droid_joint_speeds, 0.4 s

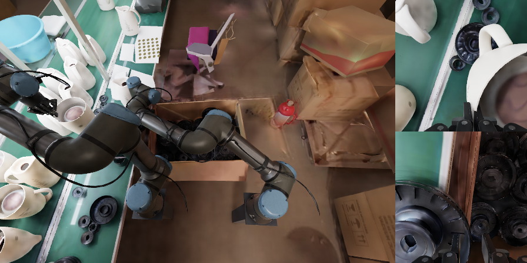R joints -30 -156 -27 -94 99 50, 502 390 38, -17 -4 -98, 17 -98 1, 28. L joints -24 -98 -79 -95 90 45, 342 737 338, 2 -5 -100, 36 -93 5, 5. Camera -120 22 1088, 47 3 -88, 5 -100 -1

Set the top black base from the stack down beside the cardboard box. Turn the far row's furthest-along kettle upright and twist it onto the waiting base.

[-0.01, 0.03, 0.02, -0.04, -0.01, -0.01, 0.68, -0.07, 0.03, -0.04, 0.01, 0.00, 0.06, 1.00]
